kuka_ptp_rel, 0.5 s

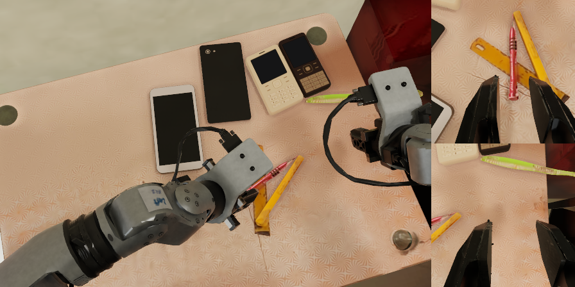R joints -21 -52 -16 -7 85 86 -32, 284 -270 99, 50 1 -87, 2 -100 0, 38. L joints -63 24 -63 -3 -66 55 16, 260 -91 56, 27 -59 -76, -91 -42 0, 26. Camera 98 -10 735, 32 -7 -94, -22 -98 0

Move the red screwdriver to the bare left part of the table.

R: GRIP(38.1)
L: PTP_REL {A1 -0.34, A2 -6.35, A3 -3.17, A4 9.88, A5 5.14, A6 -4.65, A7 -3.58}
